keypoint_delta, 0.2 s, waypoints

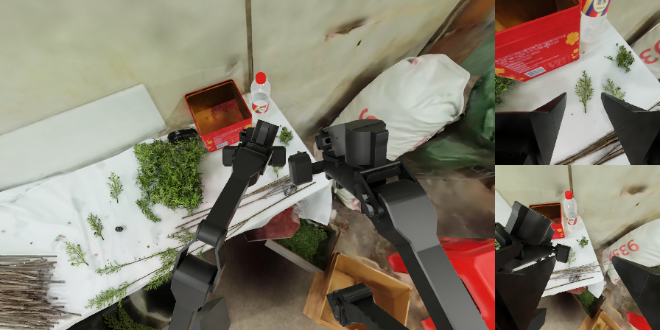R 165 493 263, -18 67 72, 97 -1 25, 86. L 18 690 356, 0 83 55, 100 0 -1, 53. Camera 769, 0 91 42, 100 0 0

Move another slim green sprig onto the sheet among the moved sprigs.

R500500500500500500500500500 L502504502504500499495500500
